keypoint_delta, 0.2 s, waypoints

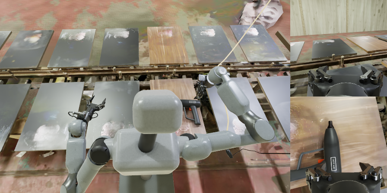R 367 983 641, -15 97 20, 12 -19 98, 89. L -338 972 599, 24 25 94, 97 1 -25, 89. Camera 1171, 0 85 53, 100 0 0

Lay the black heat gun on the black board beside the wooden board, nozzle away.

R484547491513498481502512484
